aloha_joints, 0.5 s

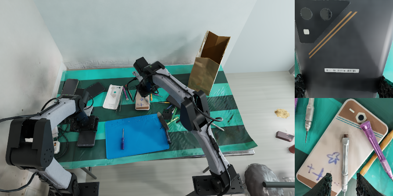R joints 33 142 134 -67 1 1, 455 -16 66, 22 13 -97, 52 -86 0, 30. L joints -7 97 60 -54 0 -5, 274 276 30, -3 -1 -100, -4 -100 1, 79. Camera -109 5 864, 56 -3 -83, -6 -100 0
[-0.122, 1.694, 1.039, -0.940, 0.008, -0.091, 0.84, 0.573, 2.487, 2.347, -1.172, 0.009, 0.023, 0.32]

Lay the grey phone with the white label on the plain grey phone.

[-0.114, 1.689, 1.045, -0.950, -0.001, -0.073, 1.00, 0.573, 2.487, 2.347, -1.172, 0.013, 0.023, 0.32]
